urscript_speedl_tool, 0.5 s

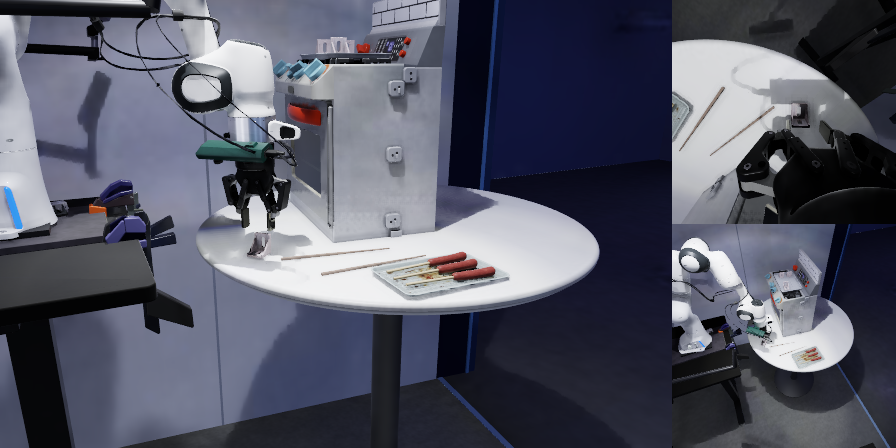R -155 305 996, 0 100 1, -92 0 39, 55. Camera 367, 0 29 96, 100 0 0

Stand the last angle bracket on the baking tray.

speedl(in_tool([-0.001, -0.002, 0.036, 0.00, 0.00, 0.00]), a=5)
rq_move(94)
